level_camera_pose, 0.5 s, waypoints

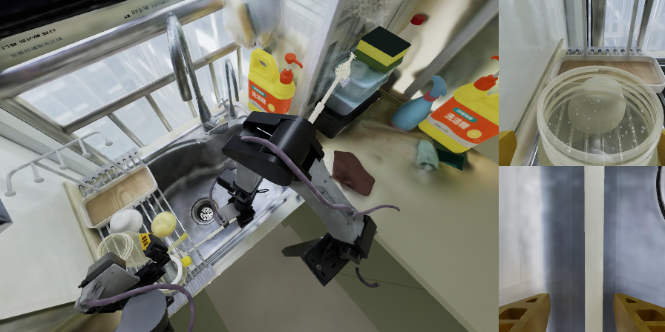R -45 711 131, -25 91 -32, -60 12 79, 42. L -278 447 3, -67 23 70, 72 2 69, 94. Camera 533, 0 90 45, 100 0 0
R489678283475591468440512579042 L430612251433523570572502569094

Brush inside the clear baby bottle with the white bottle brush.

R487679284475591468440511579042 L431613252435525572574502567094
